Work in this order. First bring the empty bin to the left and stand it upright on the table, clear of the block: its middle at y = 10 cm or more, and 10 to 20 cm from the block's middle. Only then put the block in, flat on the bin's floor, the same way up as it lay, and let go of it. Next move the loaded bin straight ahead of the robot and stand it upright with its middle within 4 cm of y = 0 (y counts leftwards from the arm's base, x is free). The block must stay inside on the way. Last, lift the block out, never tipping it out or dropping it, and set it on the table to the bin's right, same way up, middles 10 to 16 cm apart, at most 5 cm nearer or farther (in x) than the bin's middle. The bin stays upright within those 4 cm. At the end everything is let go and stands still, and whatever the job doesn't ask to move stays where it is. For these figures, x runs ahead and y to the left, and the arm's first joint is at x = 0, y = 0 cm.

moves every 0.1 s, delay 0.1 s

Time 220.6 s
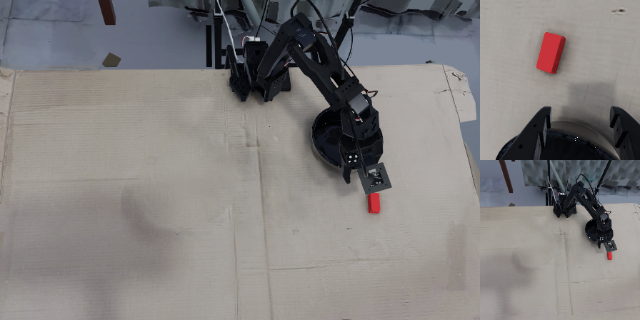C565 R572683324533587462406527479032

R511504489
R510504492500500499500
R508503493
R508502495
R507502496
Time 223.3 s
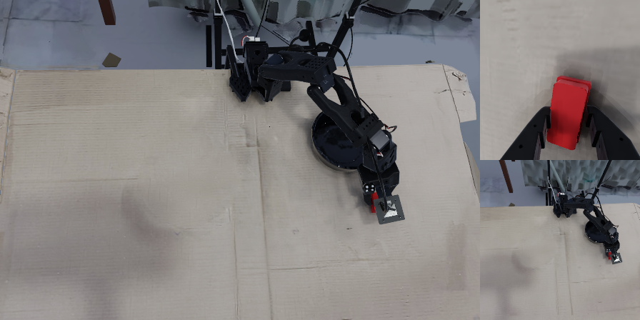C565 R581696319529590468405526486019

R500500500500500500482
R500491501
R500481501
R498471506500499500490
R497466511
R499478508
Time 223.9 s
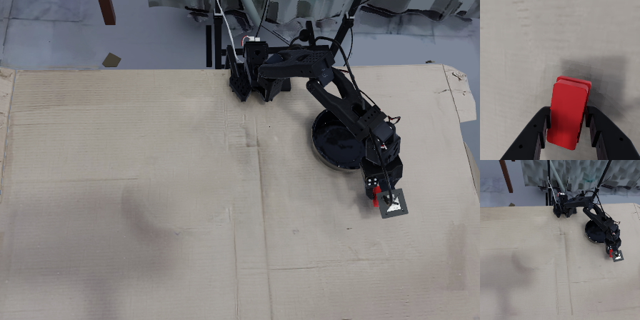C565 R580688321529591469405526485019

R500493502
hold
hold
R496493507500498500490
R494487514
R493483519499497499490
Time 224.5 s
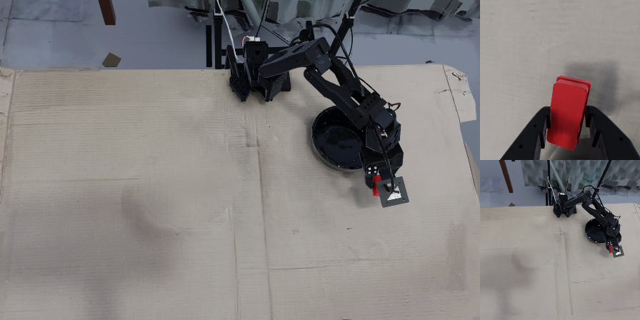C565 R579686324528591471404525485018

R491485522499496499490
R490489523498495498490
R490492524498495498490
R489496524499495499490
R491496521498495498490
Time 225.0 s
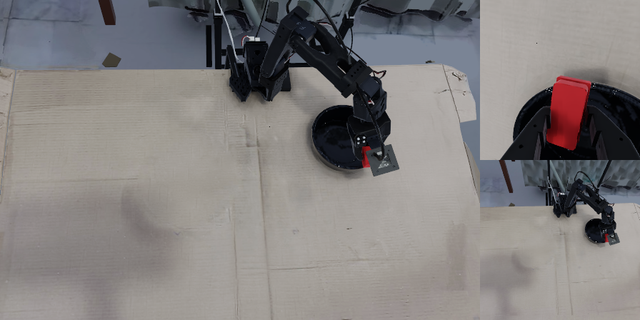C565 R573681337530592473406524477018

R494497515499496498490
R496499511499497498490
R496501510499497498490
R496501509
R498499507499498498490
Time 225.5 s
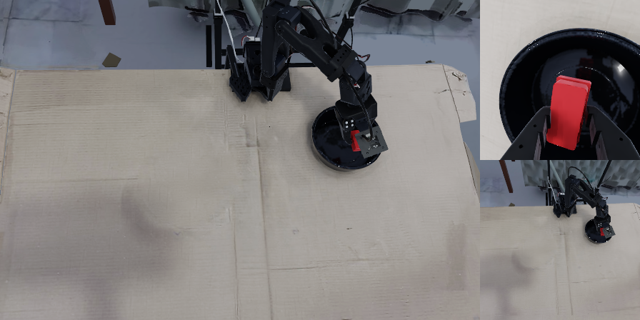C565 R569682345532591475407525472018

R499500505
R500502502
R501504500
R501505500
R501504500
